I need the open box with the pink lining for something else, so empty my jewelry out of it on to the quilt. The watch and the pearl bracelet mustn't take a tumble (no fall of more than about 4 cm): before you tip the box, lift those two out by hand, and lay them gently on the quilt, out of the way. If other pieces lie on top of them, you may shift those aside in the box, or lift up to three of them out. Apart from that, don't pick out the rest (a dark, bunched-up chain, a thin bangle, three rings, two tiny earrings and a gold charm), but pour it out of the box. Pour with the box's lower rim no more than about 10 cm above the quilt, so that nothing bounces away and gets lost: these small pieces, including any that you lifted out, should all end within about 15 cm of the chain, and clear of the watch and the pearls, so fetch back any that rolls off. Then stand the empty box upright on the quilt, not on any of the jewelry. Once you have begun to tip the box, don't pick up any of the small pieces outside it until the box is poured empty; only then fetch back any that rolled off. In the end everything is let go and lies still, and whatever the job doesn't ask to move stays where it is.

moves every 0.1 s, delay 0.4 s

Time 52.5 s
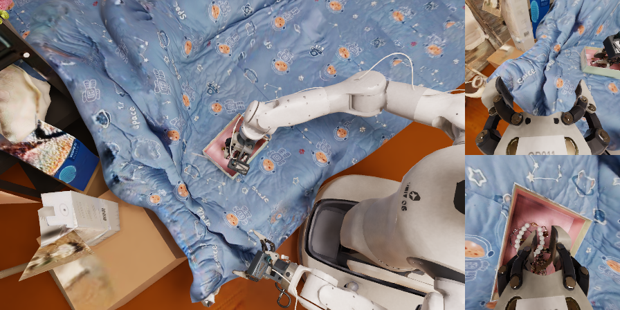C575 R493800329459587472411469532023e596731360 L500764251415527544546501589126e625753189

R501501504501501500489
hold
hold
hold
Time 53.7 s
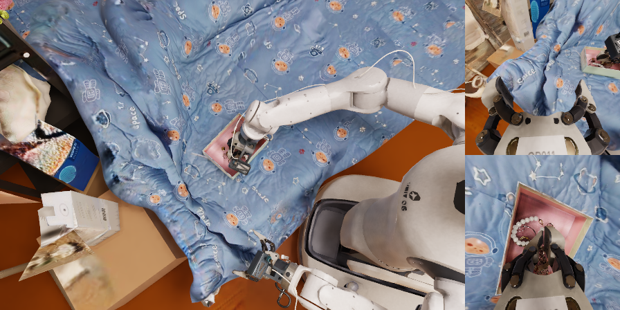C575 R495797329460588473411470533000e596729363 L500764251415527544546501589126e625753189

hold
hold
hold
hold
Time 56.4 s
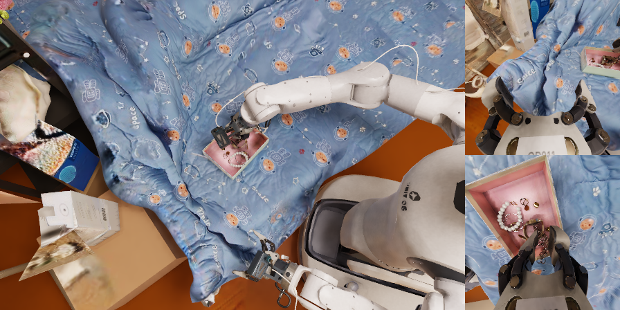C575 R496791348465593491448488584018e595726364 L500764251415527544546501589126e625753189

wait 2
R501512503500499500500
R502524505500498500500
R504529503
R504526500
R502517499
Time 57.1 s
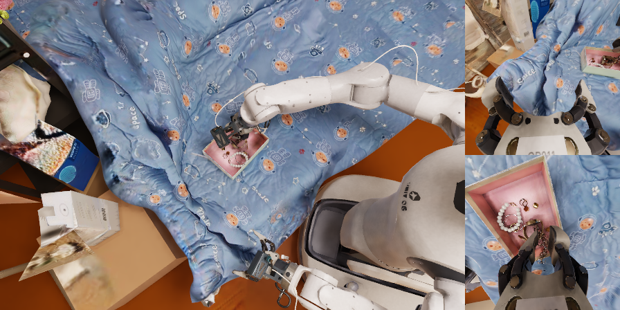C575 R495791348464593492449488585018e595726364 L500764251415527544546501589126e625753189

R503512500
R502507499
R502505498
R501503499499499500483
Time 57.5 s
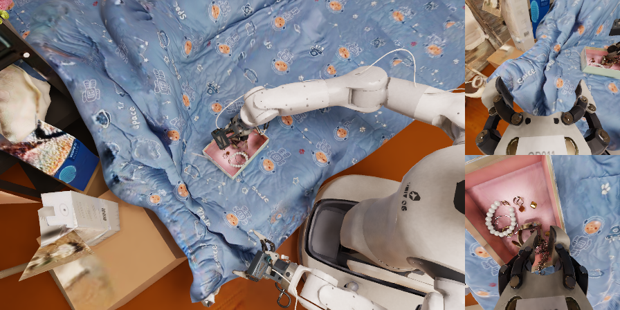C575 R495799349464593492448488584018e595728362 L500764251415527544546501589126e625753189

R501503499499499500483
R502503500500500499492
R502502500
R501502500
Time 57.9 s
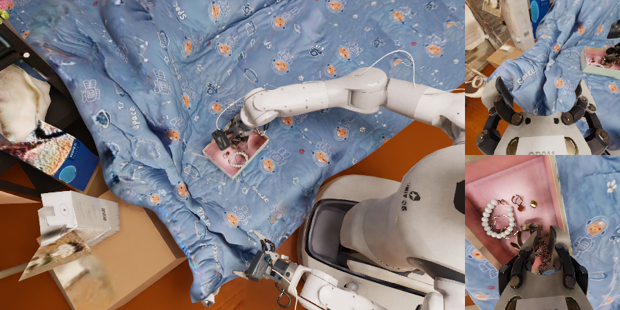C575 R495801349465593491448488584013e595729362 L500764251415527544546501589126e625753189

R501502500
R501497500
R502493500
R502478499500500503498
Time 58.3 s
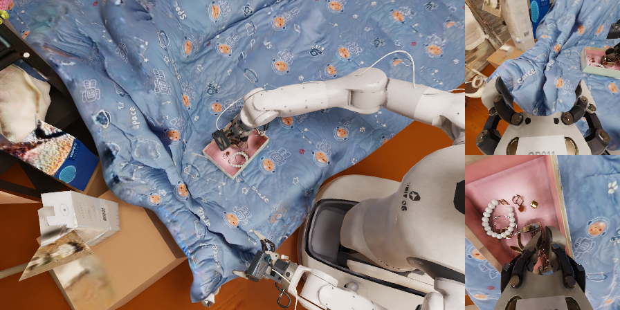C575 R495801349465593491447488584003e595729362 L500764251415527544546501589126e625753189

R502465497500500507498
R502459494500499508498
R504461492500499507498
R503477494500499505498
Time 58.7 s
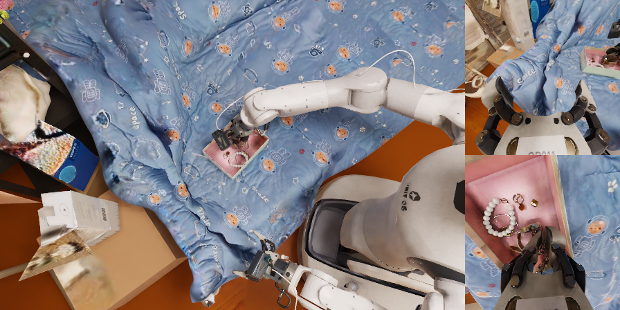C575 R496799349465593492448488584003e595728363 L500764251415527544546501589126e625753189

R501491497e504504501
Re501504498
R501502498
R501501497
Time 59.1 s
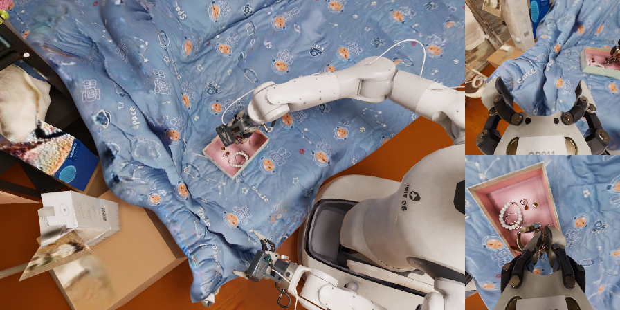C575 R497785348456590493449482584003e600727370 L500764251415527544546501589126e625753189

R501501497
R501501497
R501501498
R501501498
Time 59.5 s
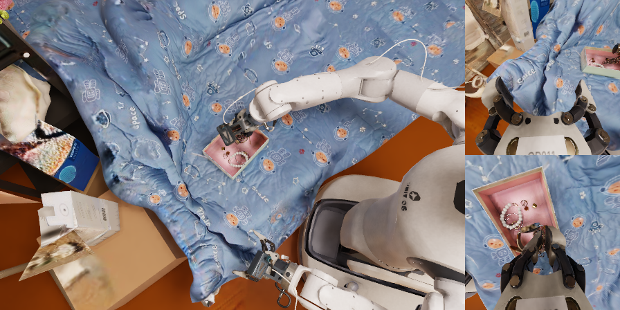C575 R497784348455589493449481584003e601728371 L500764251415527544546501589126e625753189

R501501498
R501501498
R500501498
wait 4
R513500493
R526500485500500502498
R532501480500499503498
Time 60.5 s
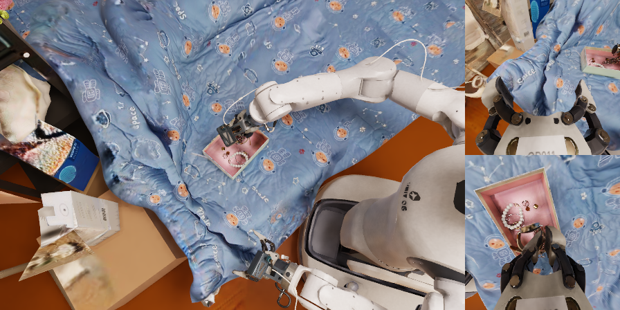C575 R497784347455589492449482584003e602729371 L500764251415527544546501589126e625753189

R533501480500499503498
R533500480500499503498
R533500481500499503498
R533502481
R533505481500499501498
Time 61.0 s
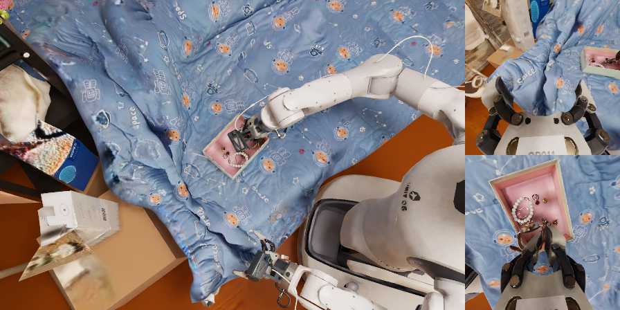C575 R506784342453588492450480584003e609731375 L500764251415527544546501589126e625753189

R527505483
R522515487500500497498
R518521490500500495498
R514519493500500495498
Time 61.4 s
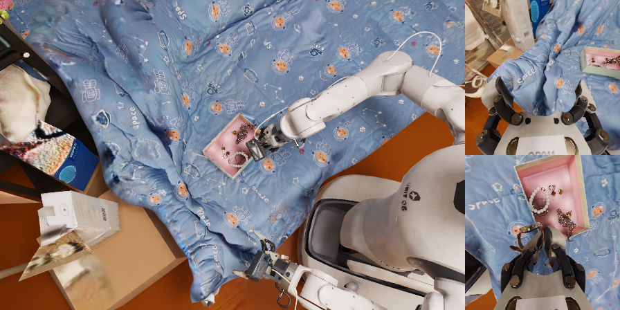C575 R517784335450586492451479584003e617734379 L500764251415527544546501589126e625753189

R507517497500500495498
R502517500500500495498
R502517500500500495498
R502514500500500495498e493496499
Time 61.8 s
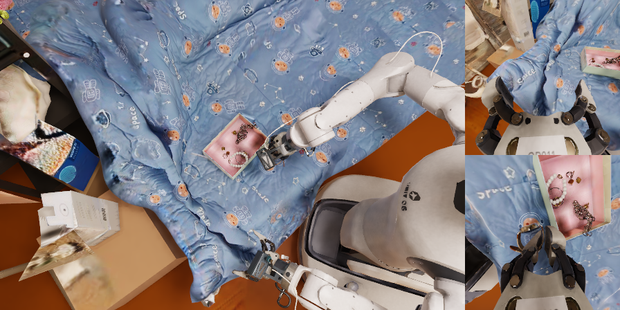C575 R527789329453588492450481584003e621736379 L500764251415527544546501589126e625753189

R501511500500500496498e493495500
R498506502
R499506501500500498498
R500506501500500497498
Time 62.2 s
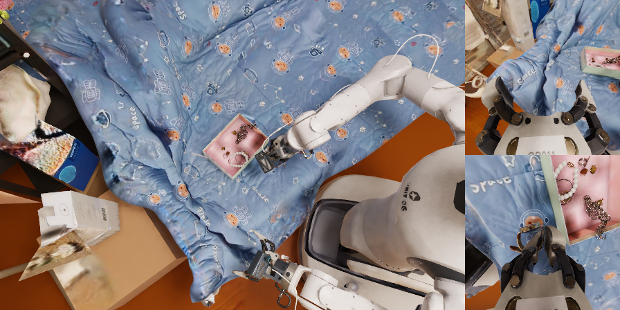C575 R529796328460591491448485584003e620738377 L500764251415527544546501589126e625753189

R500506501
R500505501500500498498
R500503500500500499516e496496501
R500501501501500500516e497495502
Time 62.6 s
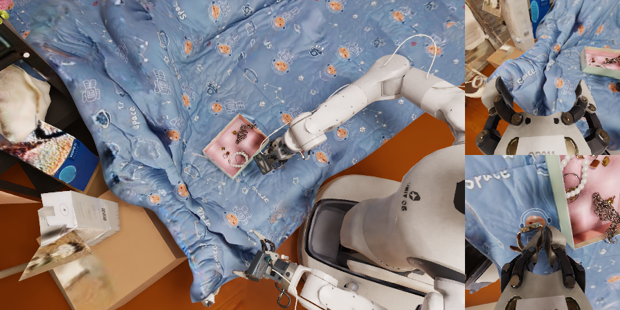C575 R529799328463592491447487584003e618737377 L500764251415527544546501589126e625753189

R499499502501500500512
hold
hold
hold
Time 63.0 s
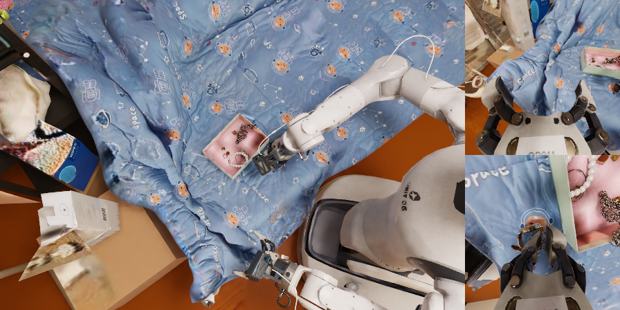C575 R529801328465593490447489584011e617737377 L500764251415527544546501589126e625753189

hold
hold
hold
hold
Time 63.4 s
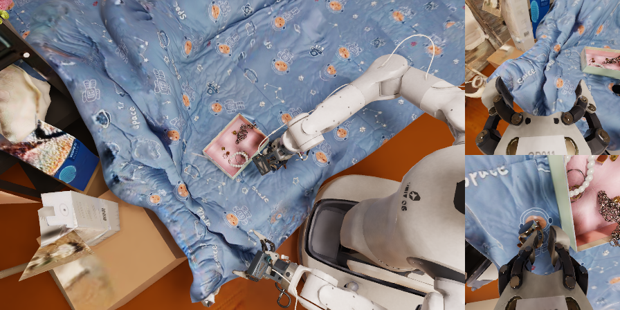C575 R529801328465593491447489584017e616736377 L500764251415527544546501589126e625753189

hold
R505487502
R510474503
R498466503
R486466502
R472479502498499502500
R464493504e478489492
R468500506e479489492
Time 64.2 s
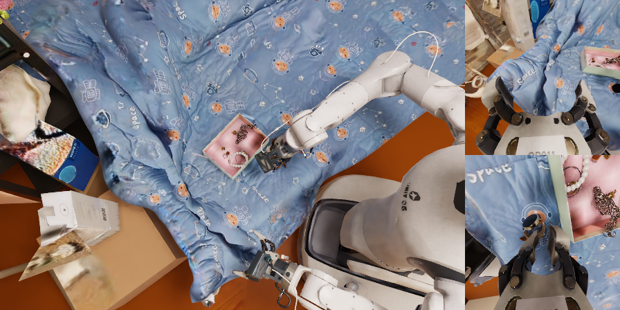C575 R531797329466594491447489584017e617734379 L500764251415527544546501589126e625753189

R468501506499500500500
R466503505
R467503506499500500500
R479501504
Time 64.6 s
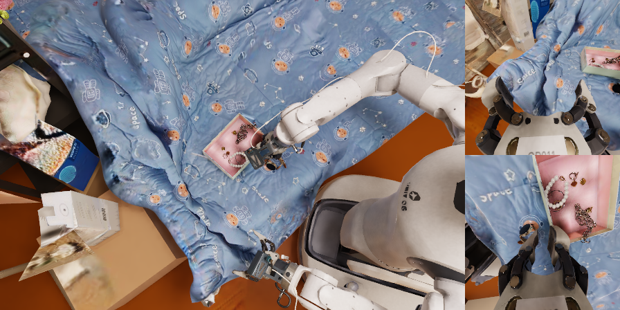C575 R522789329465593488446490584017e611731377 L500764251415527544546501589126e625753189

R483501504499500501505
R483501503499500501505
R483501503
R486501502
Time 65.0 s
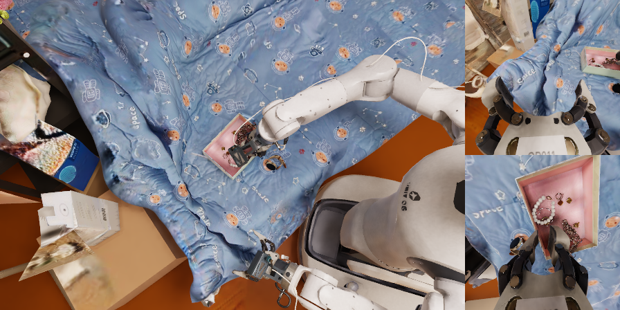C575 R509789331465593487445491583017e602728372 L500764251415527544546501589126e625753189

R489501502499500500500
R491500502
R492500502
R493500501
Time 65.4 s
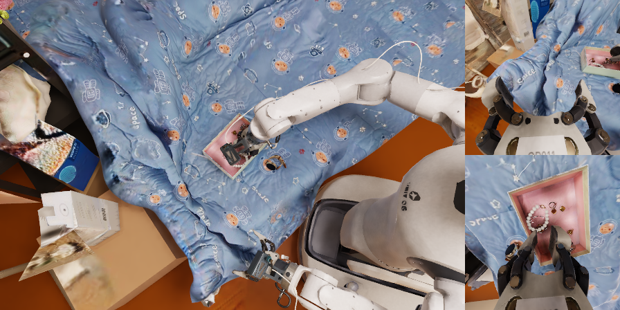C575 R502790332465592486445492583022e598727368 L500764251415527544546501589126e625753189

R493500501
R493500501
R495500501
R498500501
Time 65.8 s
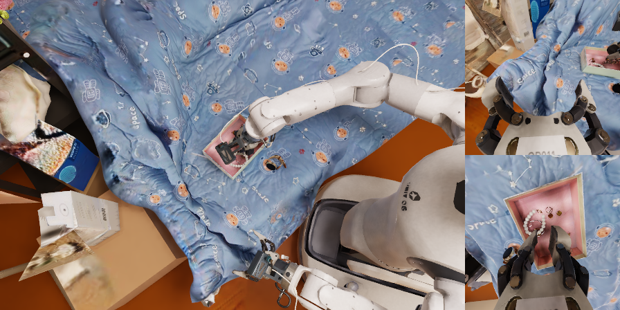C575 R499790332465592485445493583022e596726365 L500764251415527544546501589126e625753189

hold
hold
hold
R500511501500500499500
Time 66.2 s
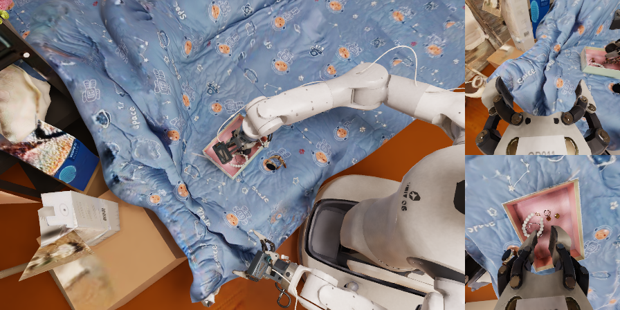C575 R497790333465592485445493583022e594726363 L500764251415527544546501589126e625753189

R501521501500500497500
R504528501501501495500
R504529501501501495500
R503526501500501497500
R502524502
R502517501
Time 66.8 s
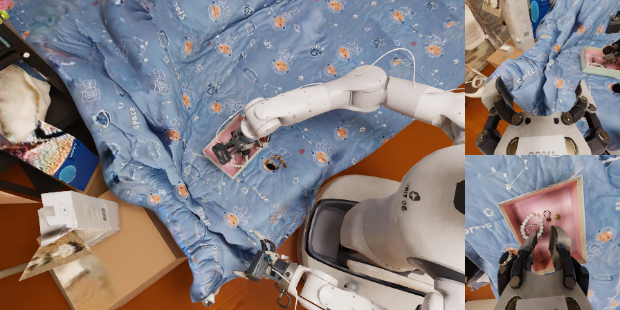C575 R496795333467593485445494583022e593726361 L500764251415527544546501589126e625753189

R503512500
R502506500
R502505500
R501503499500499500478
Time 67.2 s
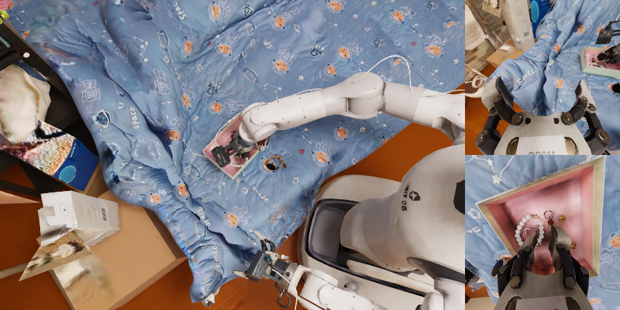C575 R497804333469594485446495584022e592728357 L500764251415527544546501589126e625753189

R501503499501500499478
R501502500501500499489
R502502500500500500492
R502502500500500500493
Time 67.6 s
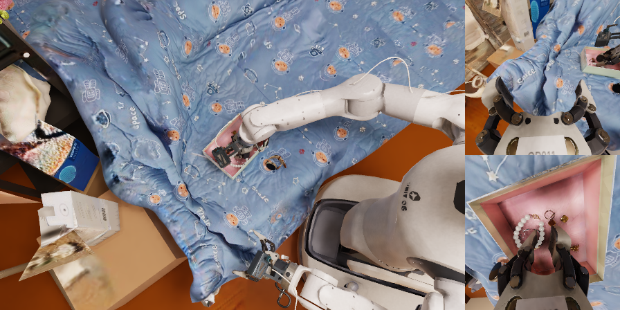C575 R497806333470594485446495584017e591729356 L500764251415527544546501589126e625753189

R502502501500500500493
R501498500
R501493500
R500483499500500502493
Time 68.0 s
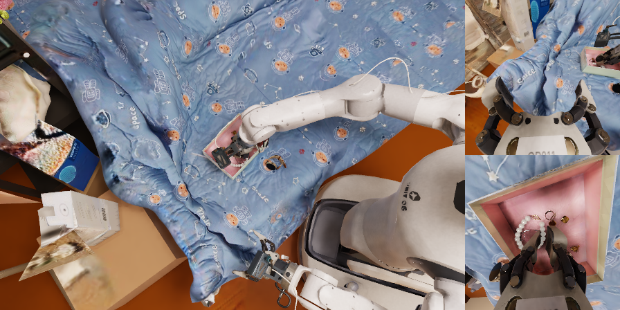C575 R497806333470594486446495584009e591729356 L500764251415527544546501589126e625753189

R499474499500500505493
R499470498500500507493
R499470498500499507493
R498471498500499507493e511503513
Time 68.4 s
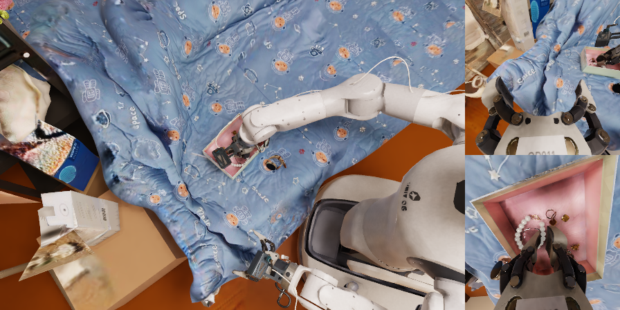C575 R497805333470594486445495584008e592728357 L500764251415527544546501589126e625753189

R498471498500500507493e510503511
R500484497499500504493
R501495499
hold
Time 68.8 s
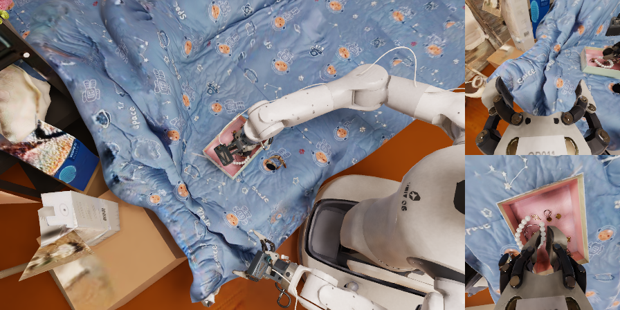C575 R497794333463592486446491584008e595727364 L500764251415527544546501589126e625753189

hold
hold
hold
hold
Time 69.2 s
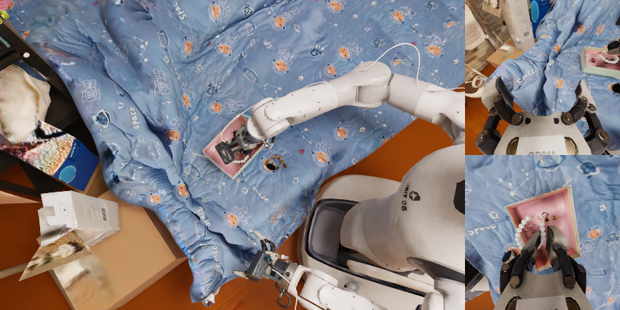C575 R496787332457589486447487584008e598728366 L500764251415527544546501589126e625753189

hold
R504501485498500500493
R507501471495500501493
R509500461494499501493
R506500475496499500493
R506500474497498500493
R507500469496499500493
R509499459494499501493
R506500475496499500493
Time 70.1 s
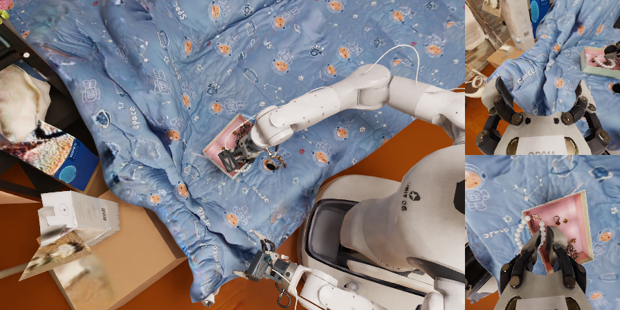C575 R499787323456588482447491584008e598731365 L500764251415527544546501589126e625753189

R506503476496499500493
R507506470496500500493
R508507468496499500493
R506516475497498500493
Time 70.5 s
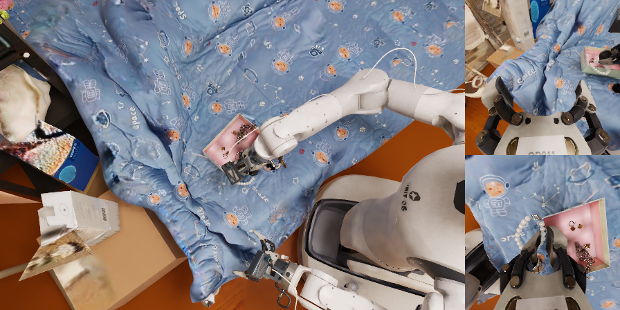C575 R501787311456587477447495584008e598733363 L500764251415527544546501589126e625753189

R504523482498499499493
R505523488e503513488
R503519494e503511490
R501518497
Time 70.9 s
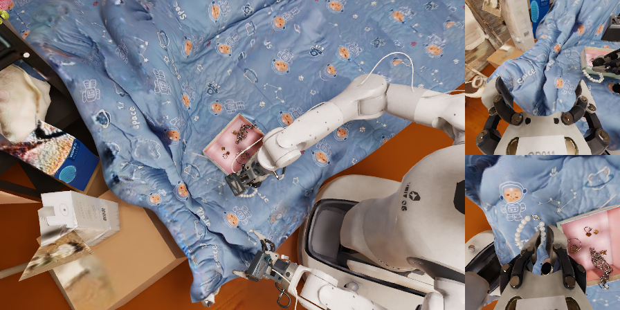C575 R503789302456586473446499584008e598736360 L500764251415527544546501589126e625753189

R500517499499500499493
R501514499
R501511499500500498493
R501509499
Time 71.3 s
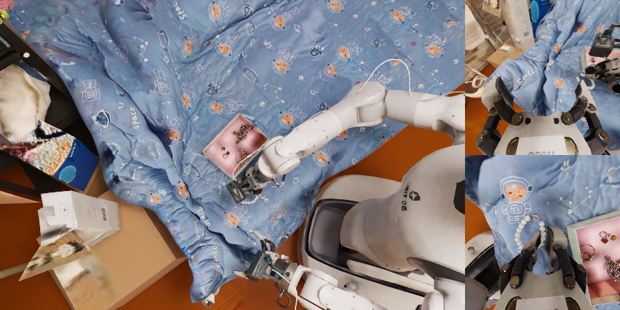C575 R505797297457585471446501584008e599740356 L500764251415527544546501589126e625753189

R500508499
R500508499
R501508498
R501508499
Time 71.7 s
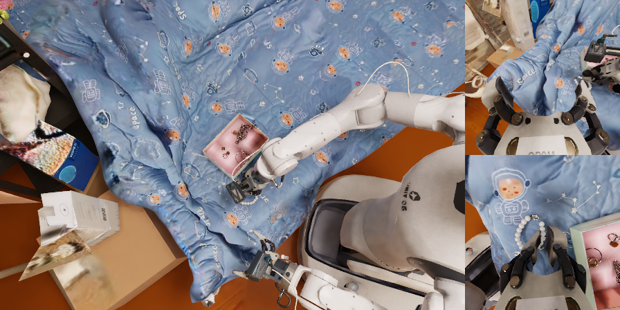C575 R505802297458586471446502584008e600741354 L500764251415527544546501589126e625753189

R501505499500500500514
R500503499500500499514
R500501499500500500512
hold
